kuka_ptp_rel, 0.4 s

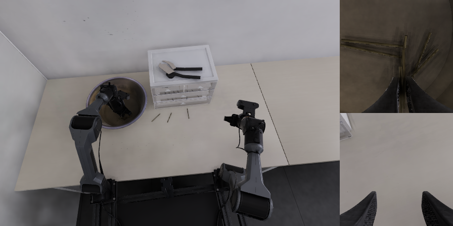R joints -12 55 -41 0 49 0, 221 -376 196, 48 -18 -86, -33 -94 2, 50. L joints -13 124 -89 -4 64 27, 393 220 35, -9 -4 -99, -56 -83 8, 7. Camera -115 -32 988, 46 -2 -89, -9 -100 -2

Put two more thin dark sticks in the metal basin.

R: GRIP(50.3)
L: PTP_REL {A1 -0.02, A2 -0.03, A3 0.38, A4 0.29, A5 -0.66, A6 -0.15}
L: GRIP(0.0)
